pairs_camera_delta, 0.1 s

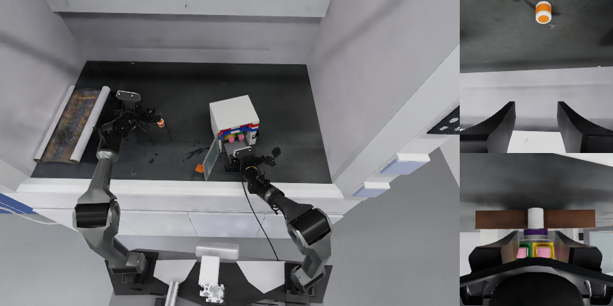R 40 9 1038, -27 -48 84, -95 25 -17, 45. L -318 -166 952, 15 -45 88, -98 -16 9, 46. Camera 940, 1 -51 -86

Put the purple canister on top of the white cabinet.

R: position x=+2 y=+0 z=+1 rotation rx=+1.3 ry=+0.6 rz=+0.3 grip=+1 | L: position x=+0 y=+0 z=+0 rotation rx=+0.0 ry=+0.0 rz=+0.0 grip=+1
